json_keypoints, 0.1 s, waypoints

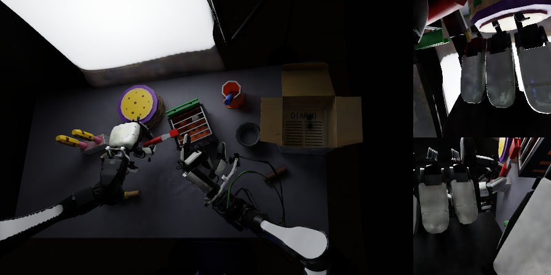R 465 -92 142, 86 18 -47, -12 -83 -55, 88, tips 35 131 69, 39 14 77, 22 73 5, 37 71 -9, 48 71 -25. L 482 100 88, 22 -73 -65, 96 28 1, 17, tips 44 -92 69, 44 -48 71, 22 -72 11, 34 -72 -3, 47 -70 -18. Camera 312 -245 867, 22 19 -96, 0 -98 -20
{"right": {"points": [361.2, -113.8, 198.8, 471.5, -47.2, 172.0, 458.3, -136.2, 112.9], "thumb": [35.0, 130.5, 69.2], "index": [39.4, 14.5, 77.2], "middle": [22.1, 73.5, 4.7], "ring": [36.7, 71.3, -9.1], "little": [48.2, 70.6, -25.4]}, "left": {"points": [455.9, 187.9, 165.3, 500.0, 105.2, 88.0, 464.5, 94.9, 87.7], "thumb": [44.4, -91.8, 68.6], "index": [44.2, -47.8, 71.2], "middle": [22.0, -72.3, 10.9], "ring": [34.4, -71.7, -3.3], "little": [47.1, -70.2, -18.1]}}

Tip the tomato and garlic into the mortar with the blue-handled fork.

{"right": {"points": [361.4, -113.5, 199.2, 471.8, -44.7, 173.3, 457.9, -138.5, 111.8], "thumb": [35.0, 130.3, 69.3], "index": [39.6, 15.2, 77.2]}, "left": {"points": [457.6, 181.8, 164.8, 494.0, 96.6, 87.9, 474.8, 90.8, 87.7]}}
